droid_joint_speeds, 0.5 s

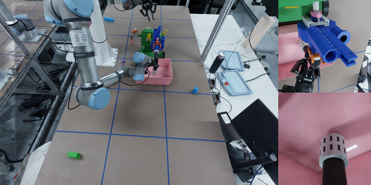R joints 37 -78 95 -25 99 -154, 513 -213 134, 46 54 -70, -76 65 1, 37. L joints -38 -142 -116 -94 -106 198, 452 -52 445, 34 -56 -75, 92 2 40, 28. Camera 420 -1132 1012, -3 57 -82, 100 5 0

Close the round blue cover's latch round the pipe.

[0.00, 0.00, 0.00, 0.00, 0.00, 0.00, 1.00, -0.02, -0.24, 0.24, 0.35, -0.08, 0.10, 0.67]
